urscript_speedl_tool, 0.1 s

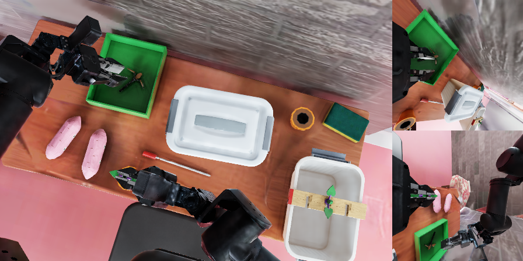R -164 893 48, -84 48 28, 31 0 95, 6. L -197 946 311, 69 72 1, 29 -26 -92, 30. Camera 1049, 0 99 17, 100 0 0

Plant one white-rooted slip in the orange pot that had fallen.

speedl(in_tool([-0.056, 0.005, 0.020, 0.00, 0.00, 0.00]), a=5) # right
rq_move(255) # right
speedl(in_tool([0.000, 0.000, 0.000, 0.00, 0.00, 0.00]), a=5) # left
rq_move(182) # left
